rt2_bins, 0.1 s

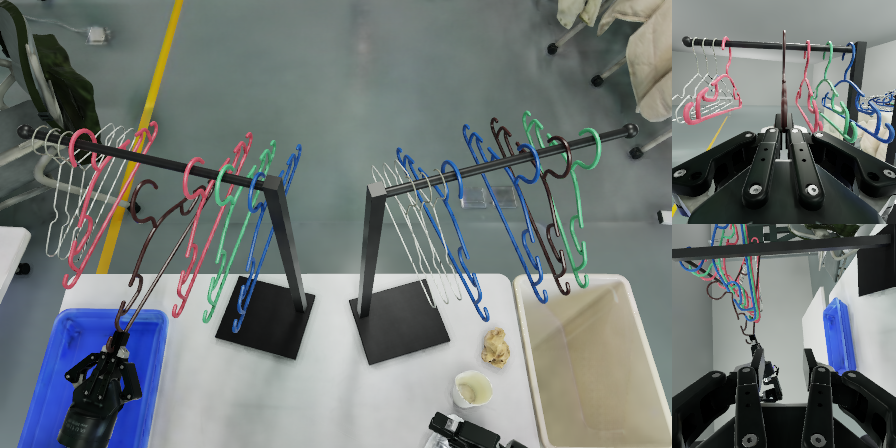R 259 -186 335, 48 88 -5, -8 -1 -100, 39. L 366 341 446, 94 -25 24, -27 -96 4, 6. Camera 159 -25 1223, 48 2 -88, 2 -100 -1

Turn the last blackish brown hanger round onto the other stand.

0 128 128 128 128 128 128 139 136 127 132 128 121 129 255
